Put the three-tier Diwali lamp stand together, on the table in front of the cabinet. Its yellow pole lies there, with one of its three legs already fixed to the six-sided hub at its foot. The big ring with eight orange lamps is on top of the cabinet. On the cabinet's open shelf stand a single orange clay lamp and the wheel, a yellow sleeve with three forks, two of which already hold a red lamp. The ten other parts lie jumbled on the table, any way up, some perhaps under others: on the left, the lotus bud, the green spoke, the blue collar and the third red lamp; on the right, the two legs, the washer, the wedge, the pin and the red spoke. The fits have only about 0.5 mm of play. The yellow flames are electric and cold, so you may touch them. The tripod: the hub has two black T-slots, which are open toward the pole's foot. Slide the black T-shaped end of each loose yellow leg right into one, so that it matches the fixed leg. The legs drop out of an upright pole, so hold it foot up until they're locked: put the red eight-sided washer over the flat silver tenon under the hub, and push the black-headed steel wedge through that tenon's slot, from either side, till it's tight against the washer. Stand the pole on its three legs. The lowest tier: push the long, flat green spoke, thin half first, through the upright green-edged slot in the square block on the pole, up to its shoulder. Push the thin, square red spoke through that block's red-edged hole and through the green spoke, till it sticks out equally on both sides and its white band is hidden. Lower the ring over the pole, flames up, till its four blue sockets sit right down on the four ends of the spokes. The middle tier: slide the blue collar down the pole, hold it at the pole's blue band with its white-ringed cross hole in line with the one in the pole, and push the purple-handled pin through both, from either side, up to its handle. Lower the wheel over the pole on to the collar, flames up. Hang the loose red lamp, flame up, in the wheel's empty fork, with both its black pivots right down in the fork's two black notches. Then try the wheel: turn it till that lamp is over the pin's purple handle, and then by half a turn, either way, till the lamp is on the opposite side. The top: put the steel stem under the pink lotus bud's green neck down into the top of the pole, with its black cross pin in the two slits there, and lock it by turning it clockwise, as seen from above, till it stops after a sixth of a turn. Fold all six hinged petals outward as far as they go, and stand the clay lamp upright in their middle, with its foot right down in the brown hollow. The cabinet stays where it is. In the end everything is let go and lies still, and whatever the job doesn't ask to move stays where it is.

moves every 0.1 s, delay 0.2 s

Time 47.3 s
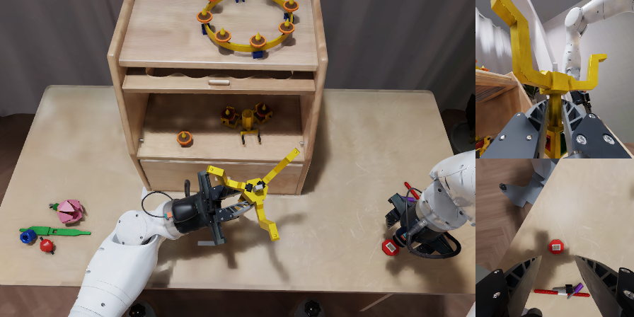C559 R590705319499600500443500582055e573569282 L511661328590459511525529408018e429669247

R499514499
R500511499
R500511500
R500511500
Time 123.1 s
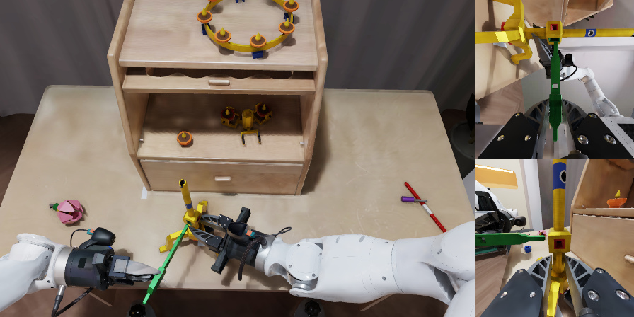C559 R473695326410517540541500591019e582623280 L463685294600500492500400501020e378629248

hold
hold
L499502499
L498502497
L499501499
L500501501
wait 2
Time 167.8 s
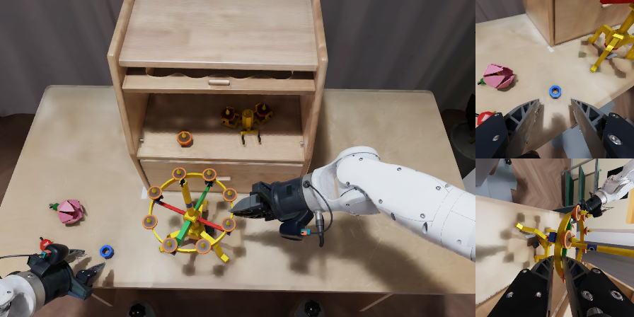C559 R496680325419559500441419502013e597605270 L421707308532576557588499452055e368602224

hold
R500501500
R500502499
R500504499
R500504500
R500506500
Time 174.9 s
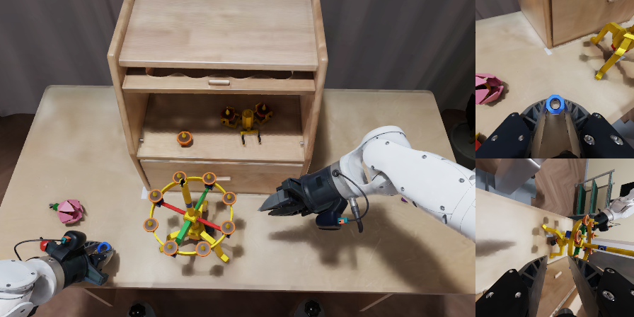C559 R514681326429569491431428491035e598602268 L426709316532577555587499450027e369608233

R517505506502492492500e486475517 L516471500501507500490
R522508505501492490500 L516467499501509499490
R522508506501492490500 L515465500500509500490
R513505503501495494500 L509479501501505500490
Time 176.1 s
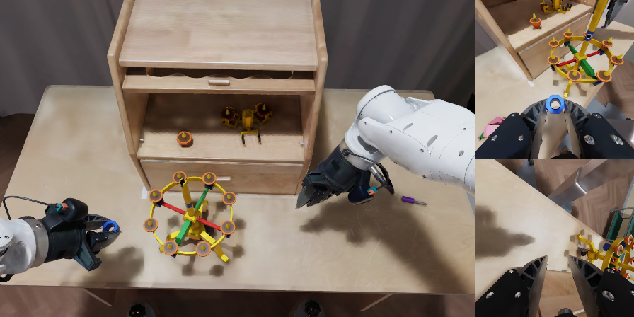C559 R535687332461589478419455462035e584587281 L440675316547577543568499427027e368602225

R515505503501495493500 L508479505501504499490
R520507503501492491500 L511474505500506500490
R519506505502491491500 L516466508501508500490
R512504502501496495500e482491508 L508480506501504500490
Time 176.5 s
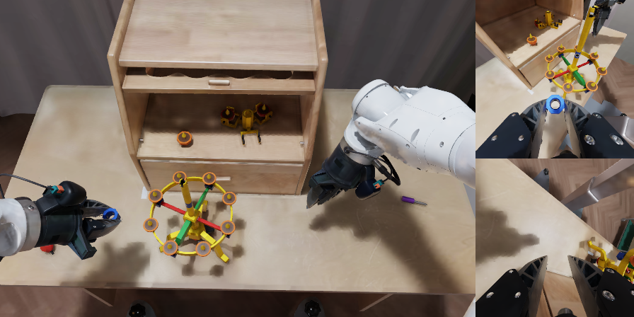C559 R542689333472593476419464454035e577583285 L443665317551577539561499421027e368601227

R511504502500495495500e479490509 L512483506501504500490
R522506504501492490500 L520479506499506500490
R522507505502492490500 L525472508500507500490
R512505502501495495500 L513483506501504500490
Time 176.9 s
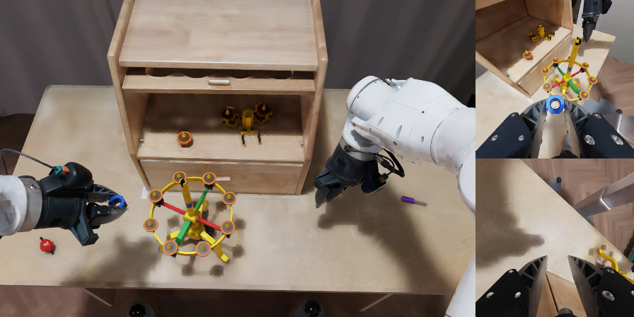C559 R548691335484596476421473445035e570580288 L449655319554577534555499416027e369602233

R512505502500495495500e483497506 L516487505501504499490
R517507503501492492500e478496508 L525485505500505500490
R523507504501491490500 L531480506500506500490e509506533
R515504502501495494500 L517487505501503499490e506505519
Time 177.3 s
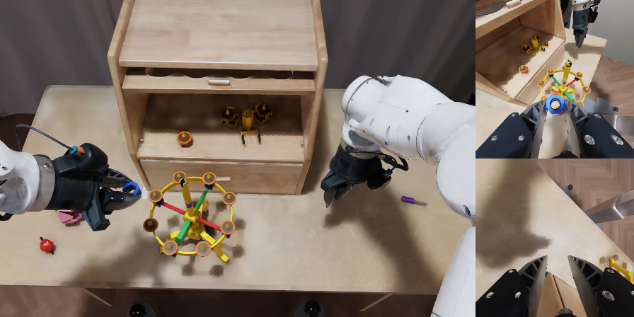C559 R554693336495597477424481437035e566580290 L457648322556577530548499412027e370603242

R512505502501495494500 L519491504500503499490
R517506504501492492500 L527490505499505500490
R519507504501491491500 L532485506500506500490
R525509505502490489500e484502506 L526492505500504500490
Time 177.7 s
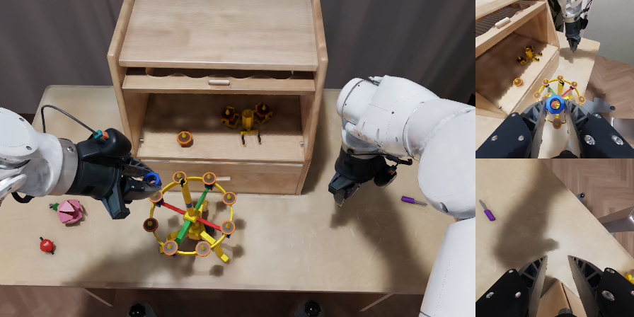C559 R561695338508597479429490430035e561579292 L467643324558577527542499409027e374604252

R529510506502487487500e482503506 L523499505501504499490
R532510505501487485500 L512504502e504490508
R530511505501487486500 L503508501e500487500
R529511505502487487500 L498506501
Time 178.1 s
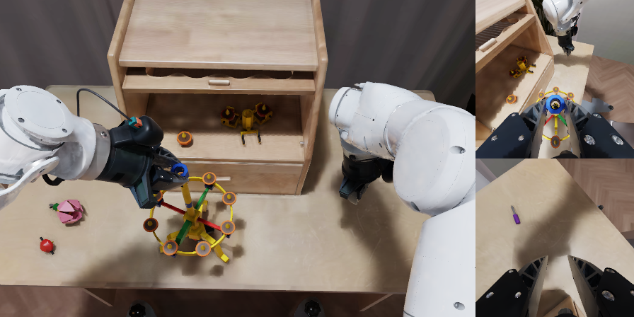C559 R572698341528595485442504419035e556580294 L478640325560576523536500407027e378604262

R529511504502487487500 L499502500
R528510504501487487500
R525510503501488488500
R517508501500492492500 Le499489499
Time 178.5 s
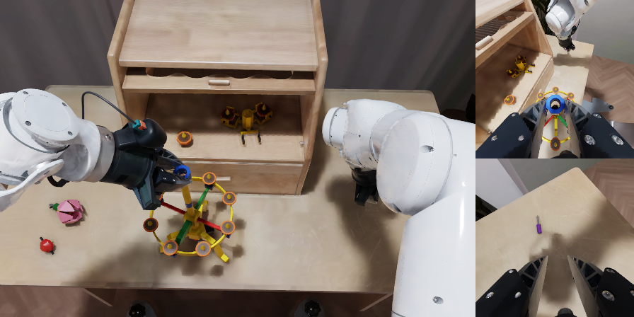C559 R584702345548588496460518410035e553583295 L478642326560577523536500407027e378601262

R514507500500494493500 Le499486498
R514505503501494493500 L498502501
R512505501500495494500
R510504501500495496500
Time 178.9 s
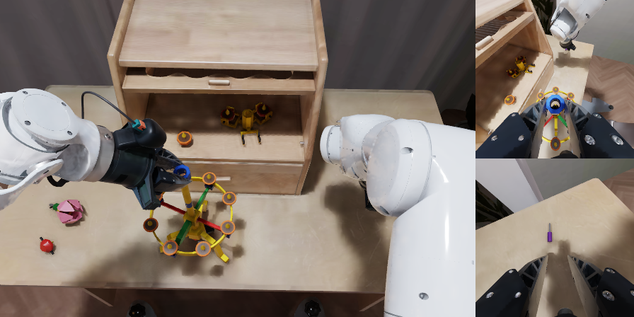C559 R592704347559581504474524406035e551586296 L478642326560577523536500407027e378598262

R508504501500496496500
R505503499500498497500 Le500487499
R505503500500497498500 Le500486499
R506502501500497497500
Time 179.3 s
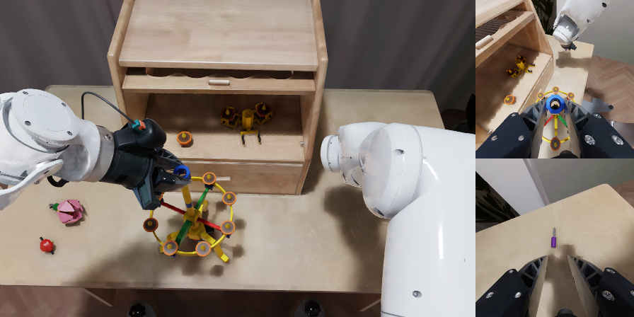C559 R596705347563577508481525405035e550588297 L478642326560576523536500407027e378598262

R507503500500497497500
R505503501500497497500
R503502499
Le501492499
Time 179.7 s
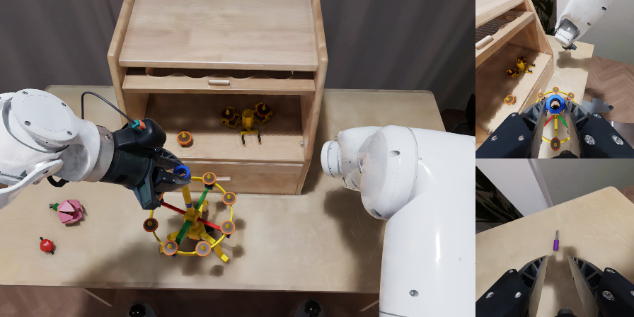C559 R598706348566575511485527405035e550589297 L478642326560577523536500407027e378595261

Le501493500
hold
hold
hold
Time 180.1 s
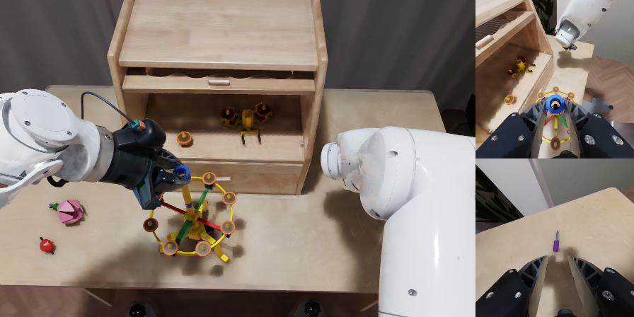C559 R599706348566574511486527405035e550590297 L478642326560577523536500407027e378594261

hold
hold
hold
hold
L499502499500500499490
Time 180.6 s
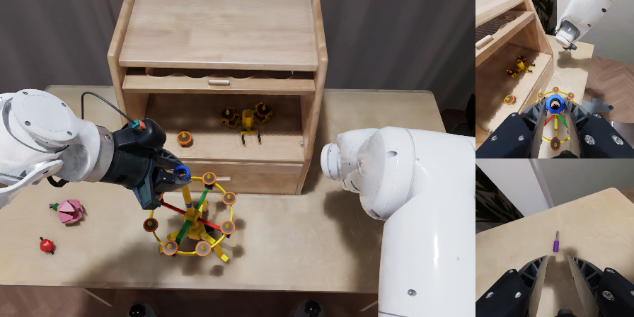C559 R599706348566574511487527405035e550590297 L478642326560577523536500407027e378593261

L497504499499501498490
L497506498
L498507500
L499504500
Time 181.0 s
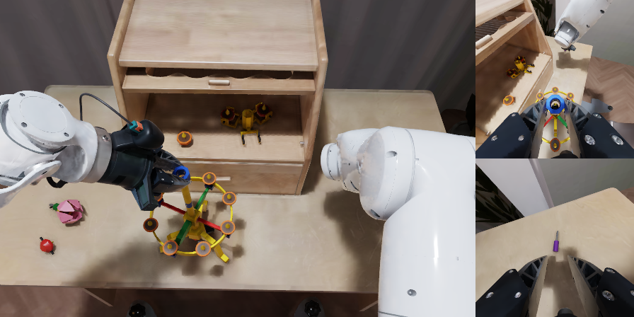C559 R599706348566574511487527405035e550590297 L478642325562576522535499406027e378594261

L499502500
hold
hold
L499502500
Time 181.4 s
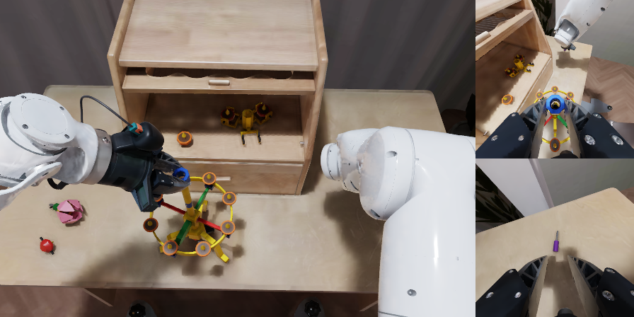C559 R599706348566574511487527405035e550590297 L477644325562576522535498406027e378594260

L499504500501499500490
L499505500
L501505498
L501506499
L501508499
L500506499e501494500
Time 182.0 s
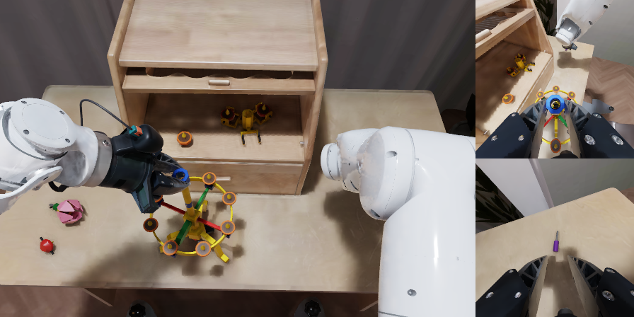C559 R599706348566574511487527405035e550590297 L477645326562575523536499407027e377595260

L501505499e501494500
L500506499
L501506499
L500507499
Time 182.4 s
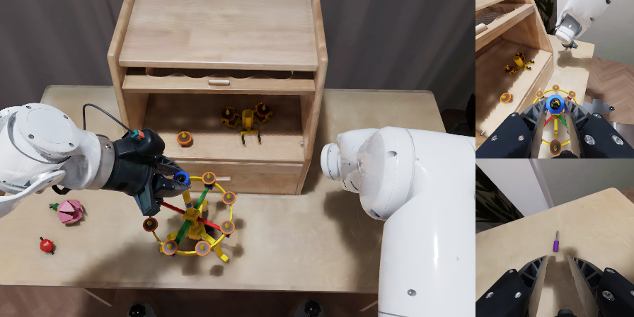C559 R599706348566574511487527405035e550590297 L477647326562575523536499407027e377594260

L500508499
L500506499
L500506499
L500508499
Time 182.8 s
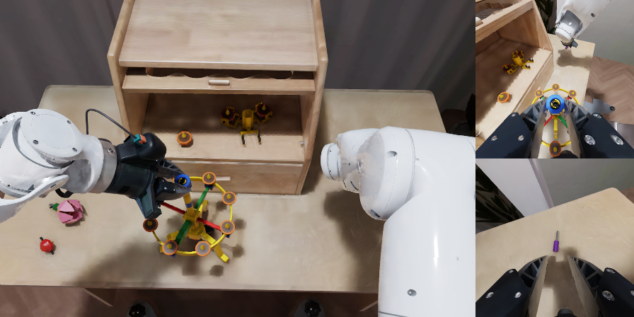C559 R599706348566574511487527405035e550590297 L477650326562575523536499407027e377594260

L500507499
L500506499
L500507499e501496501
L500507499e501496501
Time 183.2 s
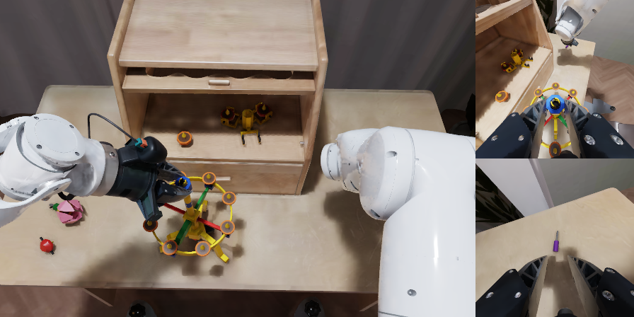C559 R599706348566574511487527405035e550590297 L477652326562575523536499407027e378595260

L500506499
L501507500
L500507499
L500506500
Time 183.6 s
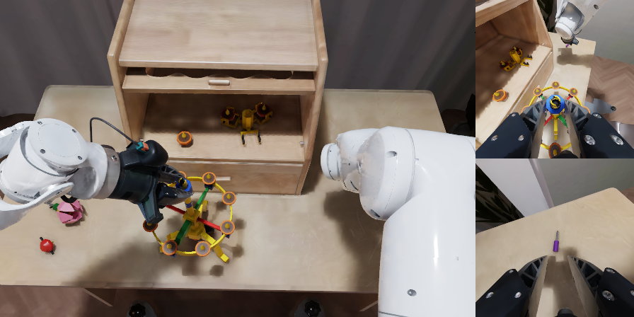C559 R599706348566574511487527405035e550590297 L477655326562575523536499407027e378594261

L500507500
L500507500
L500506500
L500507500
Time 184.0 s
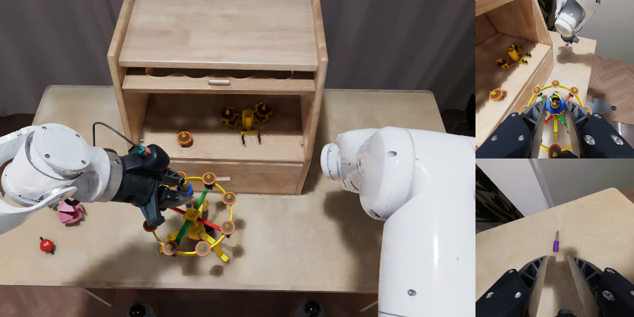C559 R599706348566574511487527405035e550590297 L478657326562575523536499407027e378595261

L500506500
L500507500
L500507500
L500506500
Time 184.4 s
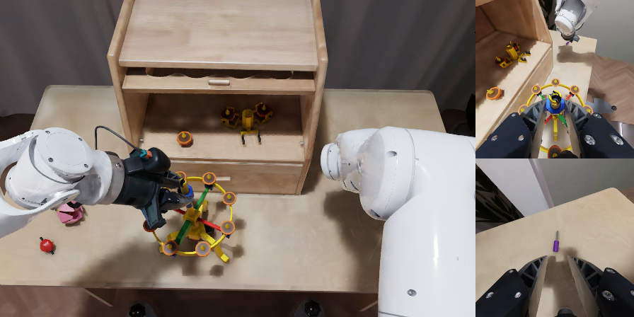C559 R599706348566574511487527405035e550590297 L478659326562575523536499407027e378595261

L500506500
L500508500
L500507500
L500506500
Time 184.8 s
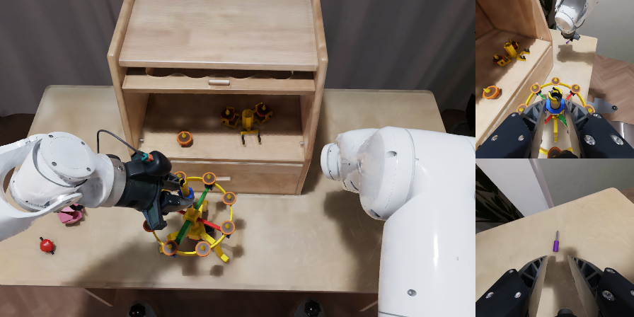C559 R599706348566574511487527405035e550590297 L478662326562575523536499407027e378596262

L500507500
L500506500
L500506500
L500507500
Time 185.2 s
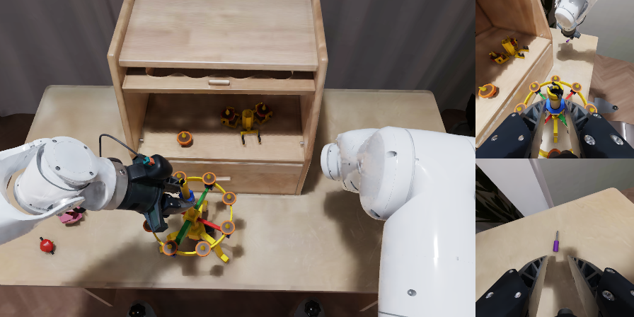C559 R599706348566574511487527405035e550590297 L478664326562575523536499407027e378597262

L500506500
L500506500
L500507500
L500507500
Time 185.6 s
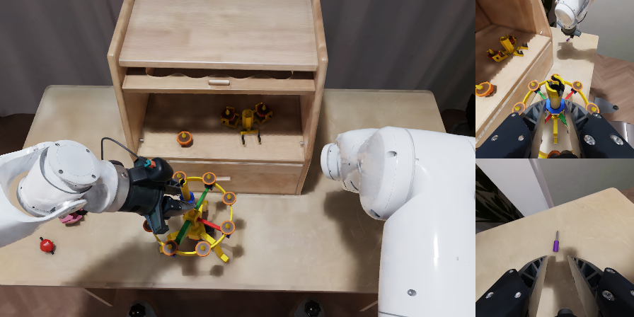C559 R599706348566574511487527405035e550590297 L478667326562575523536499407027e379598263

L500506500
L500506500
L500504500
L500502500
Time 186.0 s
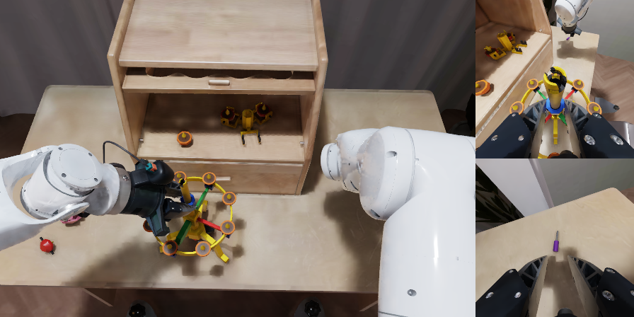C559 R599706348566574511487527405035e550590297 L478669326562575523536499407027e379598263

hold
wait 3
R501500501499501502500
R502500502498502504500
R505498504495503507500
